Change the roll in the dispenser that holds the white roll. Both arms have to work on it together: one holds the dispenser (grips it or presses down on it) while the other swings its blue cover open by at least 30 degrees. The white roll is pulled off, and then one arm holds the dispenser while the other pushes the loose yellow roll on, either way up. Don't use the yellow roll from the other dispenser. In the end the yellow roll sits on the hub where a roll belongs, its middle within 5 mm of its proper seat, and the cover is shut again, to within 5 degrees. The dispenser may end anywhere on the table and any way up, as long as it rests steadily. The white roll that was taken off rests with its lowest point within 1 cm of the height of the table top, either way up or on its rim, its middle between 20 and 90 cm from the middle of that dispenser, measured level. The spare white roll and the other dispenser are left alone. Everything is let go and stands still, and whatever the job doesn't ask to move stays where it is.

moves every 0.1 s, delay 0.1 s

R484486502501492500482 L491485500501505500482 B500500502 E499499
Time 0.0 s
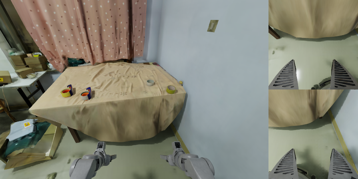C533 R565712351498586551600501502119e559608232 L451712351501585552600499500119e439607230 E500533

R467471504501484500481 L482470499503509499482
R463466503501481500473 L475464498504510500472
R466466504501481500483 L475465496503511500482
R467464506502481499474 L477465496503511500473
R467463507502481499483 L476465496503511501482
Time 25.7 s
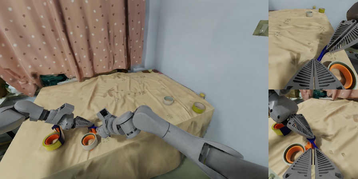C533 R445643354442567545562501579022e561599280 L432646366570566529539500408000e384554264 E500533

R497495493 L497504498
R496500489499499500528 L498504499
R496502486499499500528 L498504499
R496502483500500500515 L497504498
R497502486e505501499 L497504498
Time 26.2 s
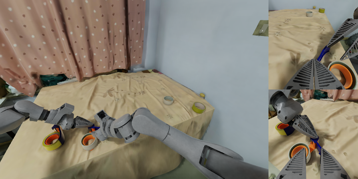C533 R443641350442567546562500578051e561600278 L432646366570566529539500408000e384554264 E500533

R496502487499499500528e505499502 L498504499
R498498494500500500528 L498504499
R497498490500500500515 L497504498
R496500487 L497504498
R497502489 L498504499
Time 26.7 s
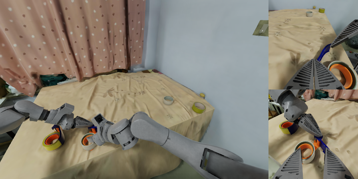C533 R442642345442567546562500578078e561601277 L432646366570566529539500408000e384554264 E500533

R498502491500499500528 L498504499
R498502490500499500528 L497504498
R498501491500500500515 L497504498
R499501493 L498504499
R498501493e502501499 L498504499
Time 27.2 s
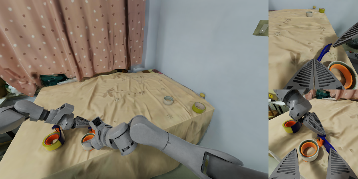C533 R441642341441567546562501579105e561602275 L432646366570566529539500408000e384554264 E500533

R498501493 L497504498
R498499496 L497504498
R499499496 L498504499
R498499495500500501514 L498504499
R498499495499500500514 L497504498
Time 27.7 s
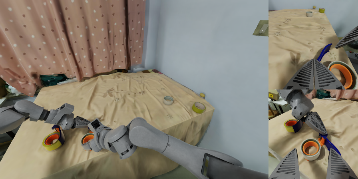C533 R440642339441567546562500579111e561602274 L432646366570566529539500408000e384554264 E500533

R499499496499500500508 L497504498
R499499496 L498504499
R500499497 L498504499
R500499497 L497504498
R500499497 L497504498
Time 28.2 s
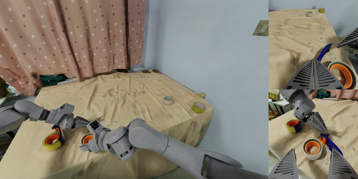C533 R440642337441567546562501579118e561603273 L432646366570566529539500408000e384554264 E500533

R499498497 L498504499
R499498497 L498504499
R499499497 L497504498
R500497498 L497504498
R500495498 L498504499
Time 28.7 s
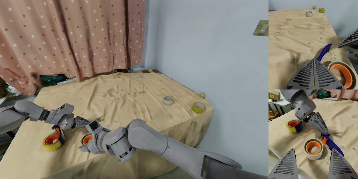C533 R440641336441567546562501579118e560603273 L432646366570566529539500408000e384554264 E500533

R500497499 L498504499
L497504498
L497504498
L498504499
L498504499
L497504498
L497504498
L498504499
R499505501 L498504499
R497511502 L497504498
R499509503 L497504498
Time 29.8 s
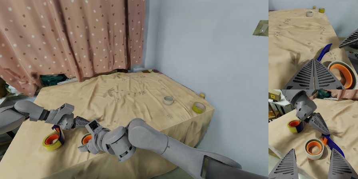C533 R439642336441567545561502579118e560603273 L432646366570566529539500408000e384554264 E500533

R499509505501500500500 L498504499
R498511506 L498504499
R499508505 L497504498
R498508505501499499500 L497504498
R497511506 L498504499
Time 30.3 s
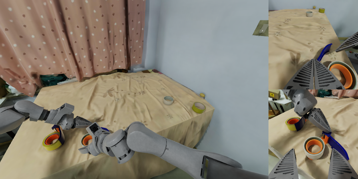C533 R438647337441567544561501580118e561603273 L432646366570566529539500408000e384554264 E500533

R498507506 L498504499
R497506506 L497504498
R495509507 L497504498
R493509508 L498504499
R492507508 L498504499
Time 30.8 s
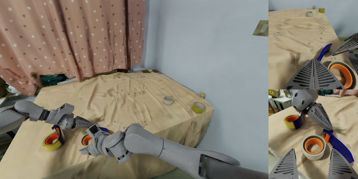C533 R436652339441568544560501580118e560602274 L432646366570566529539500408000e384554264 E500533

R491507509 L497504498
R491507509 L497504498
R491507509 L498504499
R491506508 L498504499
R493505507 L497504498
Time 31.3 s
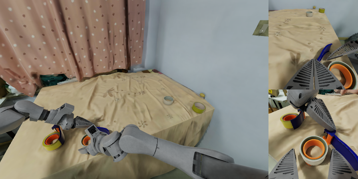C533 R432657342441568544560501580118e557601275 L432646366570566529539500408000e384554264 E500533

R494504507 L497504498
R496502505 L498504499
R497500504 L498504499
R498500503501500500494 L497504498
R499499503501500500494 L497504498
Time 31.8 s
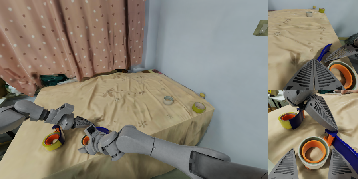C533 R431659343441568544561501580116e556601276 L432646366570566529539500408000e384554264 E500533

R499499502501500501488 L498504499
R499499502501500501488 L498504499
R500499501501500500488 L497504498
R500499501501500500488 L497504498
R500500501500500500494 L498504499
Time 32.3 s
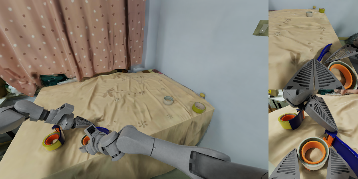C533 R430658344441567545561500580104e556601276 L432646366570566529539500408000e384554264 E500533

R500500501500500500494 L498504499
R500493501500500500494 L497504498
R499486500500500500504 L497504498
R499477501 L498504499
R500472500 L498504499
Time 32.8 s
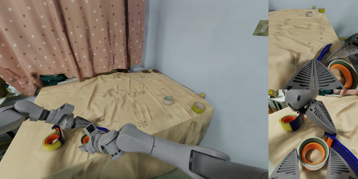C533 R430653344441567545561500580104e556601277 L432646366570566529539500408000e384554264 E500533

R508468501501500501500 L497504498
R516467501502500502500 L497504498
R529470503502500503500 L498504499
R537473502503500504500 L498504499
R533482502502500502500 L498504498
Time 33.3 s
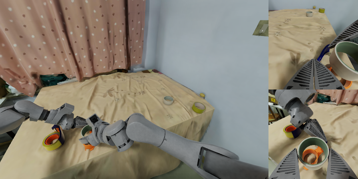C533 R440636346437562548561500579104e562600278 L432646366570566529539500408000e384554264 E500533

R524489499501500501500 L497504498
R512495499 L498504499
R505501499 L498504499
R501502499 L497504498
R501502499 L497504498
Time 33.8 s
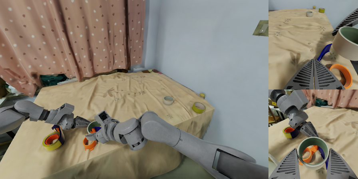C533 R445633346437560549561500579104e570601277 L432646366570566529539500408000e384554263 E500533

R501502499 L498504499
L498504499
L497504498
L497504498
L498504498
R508503510499502500500e503500499 L498504498
R531511534498509500500e509502496 L498504499
R563523562496517500500e518503490 L498504499
R594533579496524500500e525504485 L497504498
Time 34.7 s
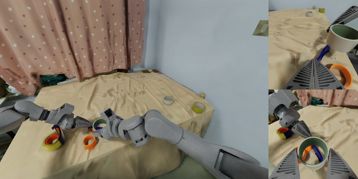C533 R458636360443562554570502571104e574601275 L432646366570566529539500408000e384554263 E500533

R620540581496527499500e529504481 L497504498
R634542571497526497500e531502480 L498504498
R632537555498524496500e529500481 L498504498
R611528536498519497500e524499484 L498504498
R571518518499511498500e515499489 L498504498
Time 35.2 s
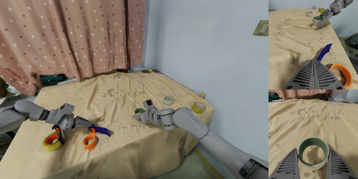C533 R520651394473565571594502535104e585602268 L432646366570566529539500408000e384554263 E500533

R529509506500504499500e506500494 L498504498
R506503501 L498504498
L498504499
L498504498
L497504498
L498504498
L498504498
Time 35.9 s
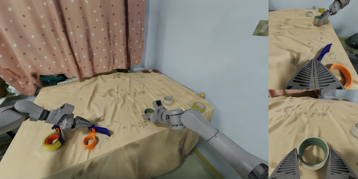C533 R528653396476566571595501531104e588602266 L432646366570566529539500408000e384554263 E500533

L498504498
L498504498
R500506500 L498504498
R499511501 L498504498
R498514499 L498504498
R498512499499500499500 L498504498
R497510499 L498504498
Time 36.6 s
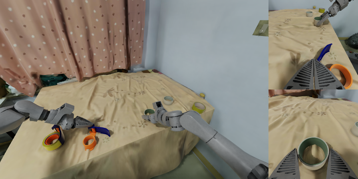C533 R528658396476566571595501531104e588602265 L432646366570566529539500408000e384554263 E500533

R497506500 L498504498
R498502501 L498504498
R498501500 L498504498
R498501500500500500516 L498504498
R498501500500500500516 L498504498
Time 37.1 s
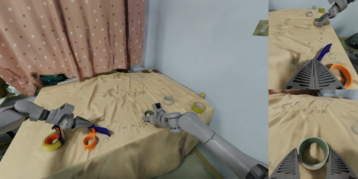C533 R528660396477566571595500531108e588602265 L432646366570566529539500408000e384554263 E500533

R498501499500500500511 L498504498
R498500499 L498504498
R498500499 L498504498
R498500499 L498504498
L498504498
